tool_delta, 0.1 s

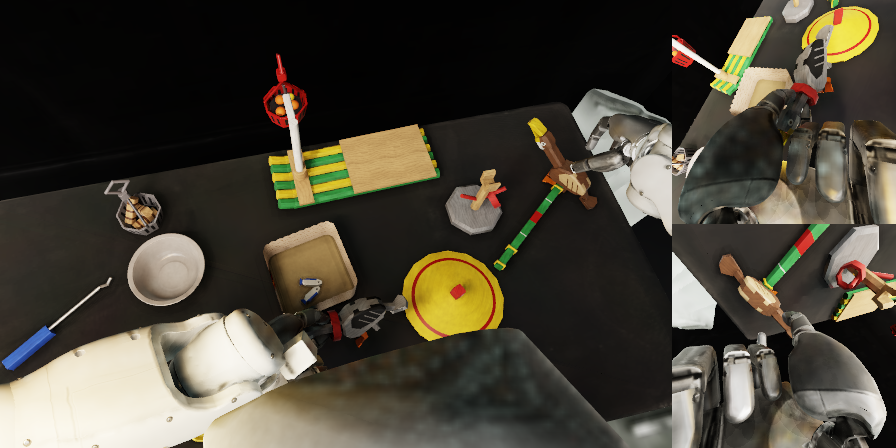R 432 687 441, -12 98 16, -67 4 -74, 41, tips -58 -65 202, -54 -115 202, -28 -75 100, -8 -78 94, 10 -86 82. L -17 694 152, 71 40 58, 3 81 -59, 16, tips -44 83 193, -43 108 193, -26 77 97, -6 80 93, 13 86 84. Camera 788, 0 91 42, 100 0 0

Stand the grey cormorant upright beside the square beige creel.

R500500500500500500503t500500500i500500500r500500500 L500504502498501508484i500500500
